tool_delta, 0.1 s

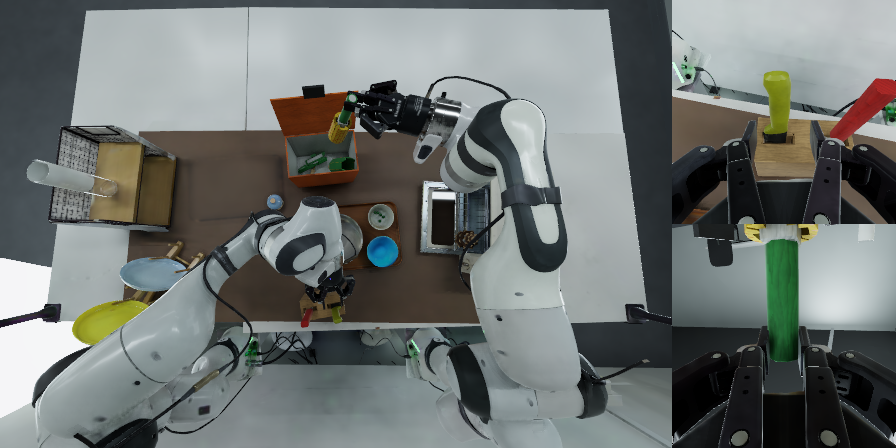R 33 439 314, -96 6 29, -29 -8 -95, 24. L -11 648 -176, 7 63 -78, -98 -10 -17, 49. Camera 874, 0 100 9, 100 0 0

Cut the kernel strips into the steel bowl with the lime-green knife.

R500500500500500500476 L501497537501500501501
